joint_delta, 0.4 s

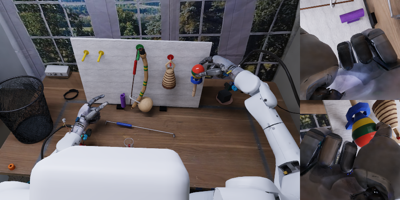R joints -36 -51 -10 -102 0 -15 27, 672 -257 310, 24 67 -70, -95 33 -1, 53, tips -50 -138 228, -49 -207 229, -17 -149 123, 4 -150 118, 19 -160 112. L joints 51 32 22 -76 -36 -20 -1, 634 176 152, 37 -93 8, 84 29 -46, 94, tips -82 106 223, -87 221 220, -34 144 125, -13 145 122, 3 153 114. Camera -144 -37 954, 71 0 -71, 0 -100 0

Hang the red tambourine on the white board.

R502500497502498498503530t493515499i496489499
